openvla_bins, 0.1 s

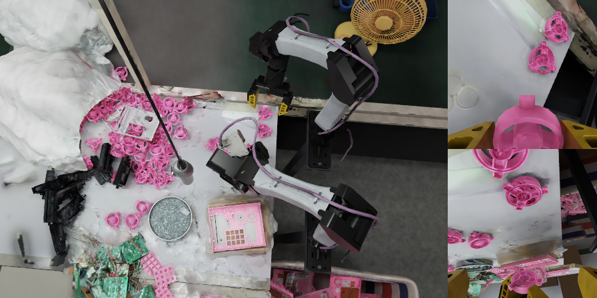R 137 -129 1050, -13 80 59, 94 29 -19, 77. L 85 10 1017, 21 -38 90, 76 -52 -40, 45. Camera 1088, 0 -27 -96

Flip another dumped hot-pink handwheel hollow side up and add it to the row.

127 136 124 120 120 135 211 128 130 125 137 136 119 93
